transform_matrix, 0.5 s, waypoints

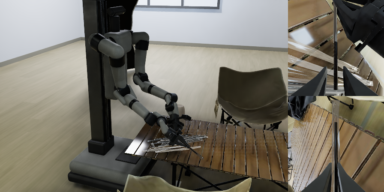R 564 -249 67, 89 -4 -46, -43 -45 -79, 8. L 469 -161 64, 26 -77 -59, -52 -62 59, 24. Base. Camera 868 -1673 875, -34 88 -34, 93 36 0
right matrix: 0.178 -0.427 0.887 0.564 -0.893 -0.449 -0.037 -0.249 0.413 -0.785 -0.461 0.067; gripper: 0.008
left matrix: 0.816 -0.518 0.257 0.469 -0.153 -0.621 -0.769 -0.161 0.558 0.588 -0.586 0.064; gripper: 0.024
base: 0.000 0.000 0.000

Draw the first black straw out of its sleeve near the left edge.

right matrix: 0.173 -0.438 0.882 0.564 -0.895 -0.444 -0.046 -0.249 0.412 -0.781 -0.469 0.067; gripper: 0.000
left matrix: 0.809 -0.524 0.267 0.479 -0.149 -0.621 -0.769 -0.170 0.569 0.582 -0.580 0.064; gripper: 0.000
